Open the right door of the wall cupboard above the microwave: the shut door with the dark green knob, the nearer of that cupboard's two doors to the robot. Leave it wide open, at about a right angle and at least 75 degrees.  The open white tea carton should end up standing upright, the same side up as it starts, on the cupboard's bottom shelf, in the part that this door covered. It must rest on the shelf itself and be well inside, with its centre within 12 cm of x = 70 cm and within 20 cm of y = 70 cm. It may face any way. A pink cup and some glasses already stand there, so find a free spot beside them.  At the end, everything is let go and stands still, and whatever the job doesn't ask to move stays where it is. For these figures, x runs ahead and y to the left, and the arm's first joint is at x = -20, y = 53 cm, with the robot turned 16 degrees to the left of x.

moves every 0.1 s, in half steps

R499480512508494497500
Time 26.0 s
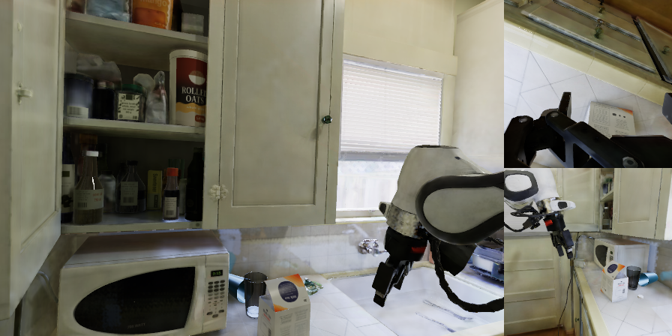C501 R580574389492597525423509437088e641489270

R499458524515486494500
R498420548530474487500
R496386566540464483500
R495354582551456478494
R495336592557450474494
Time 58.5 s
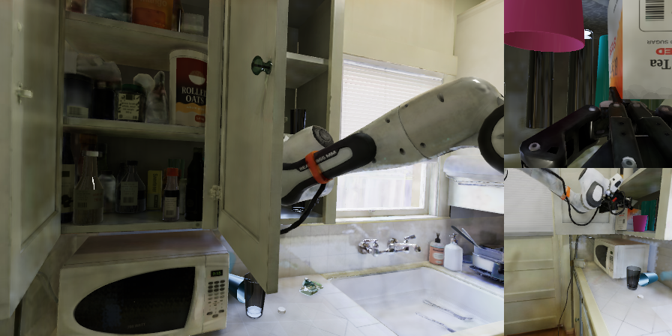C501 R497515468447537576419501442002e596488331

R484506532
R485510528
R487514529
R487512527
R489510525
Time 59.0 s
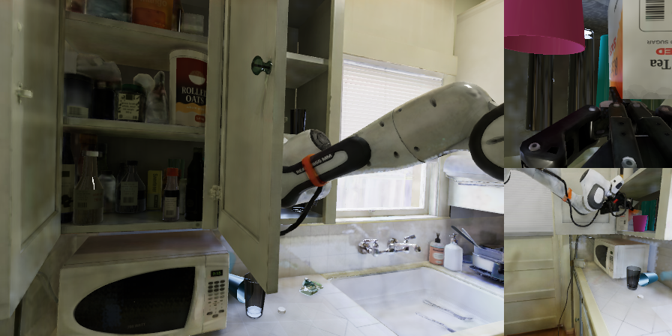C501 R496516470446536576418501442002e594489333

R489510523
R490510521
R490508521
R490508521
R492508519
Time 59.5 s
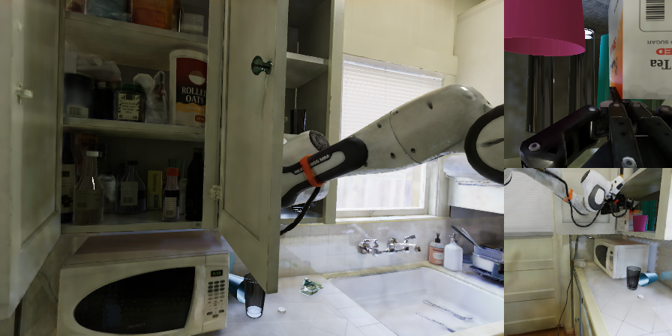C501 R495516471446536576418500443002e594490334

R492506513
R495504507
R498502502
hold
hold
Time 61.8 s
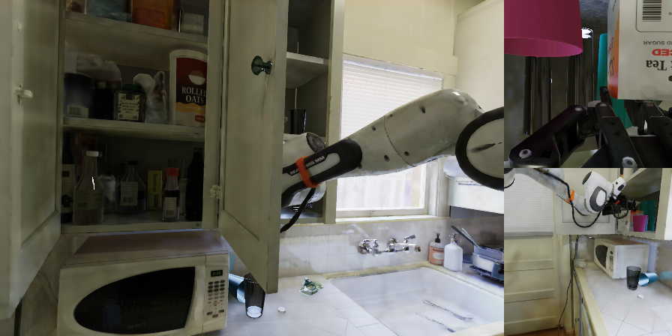C501 R494517472446535576418500442024e593491335

R524464483500500500508
R534450470
R552450450498502500523
R568458433496502498519
R573472430496502498517
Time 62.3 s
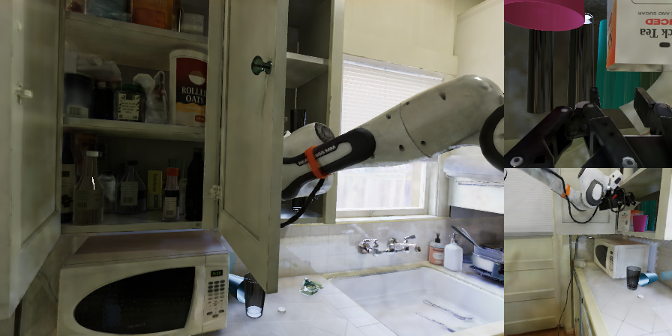C501 R498508467445532577419501442044e597487330

R577480430494502497528
R576488434494502497519
R569490442494502499519
R560494449494502499510
R547496461494502499500
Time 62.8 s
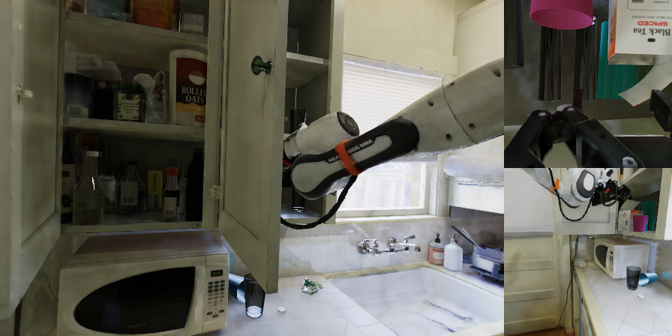C501 R507504457445533577419501442068e607482321

R540498466494502499511
R535498474494502499511
R533496478494502499509
R531496479
R530496481
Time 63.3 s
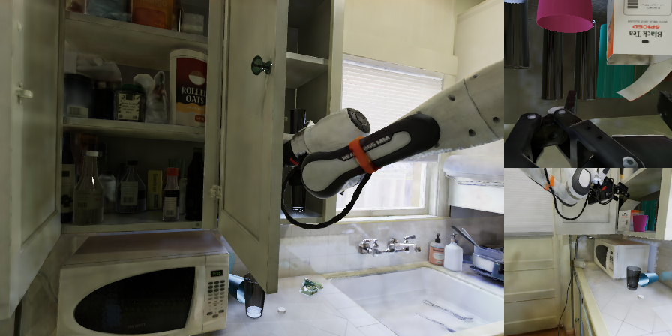C501 R511504453445534576419500441079e612481317

R528496481
R528494483
R526496487
R523498491
R519498494
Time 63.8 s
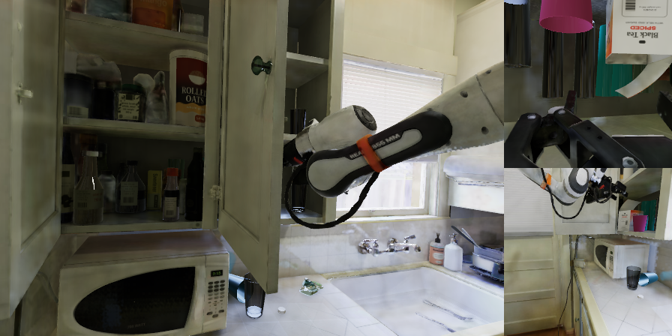C501 R513503451445534576419501441079e614480315

R516500498
R516500500
R516500500
R516498500
R512498501
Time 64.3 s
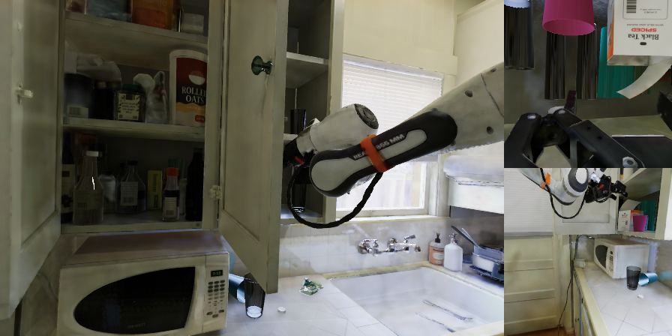C501 R514503451446535576419500442079e615480315

R508498501
hold
hold
hold
hold
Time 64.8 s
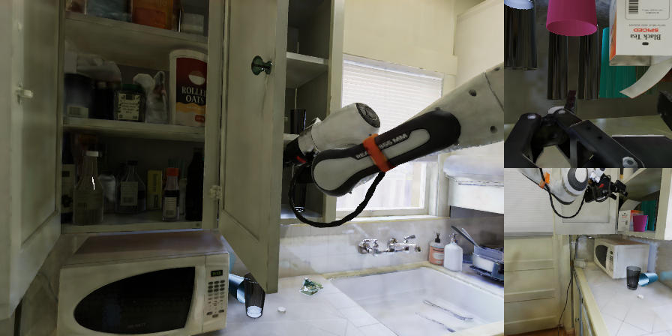C501 R515503450446536576418500442079e616480314

hold
hold
hold
hold
hold
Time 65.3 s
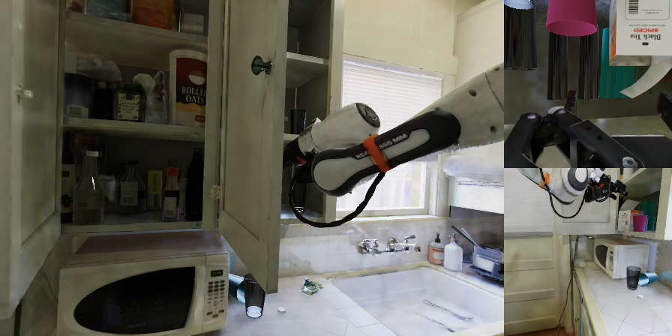C501 R515503450446536576418500442079e616480314

hold
hold
hold
hold
hold
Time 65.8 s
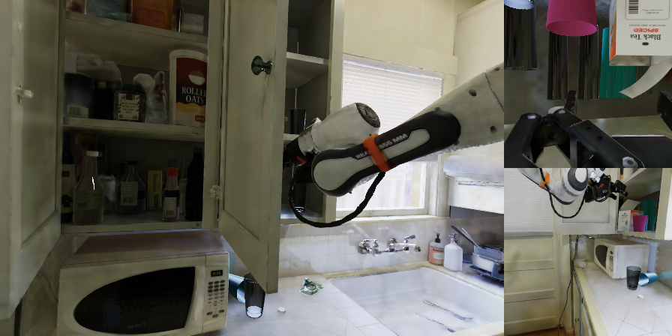C501 R515503450446536576418500442079e616480314

hold
hold
hold
hold
hold
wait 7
done
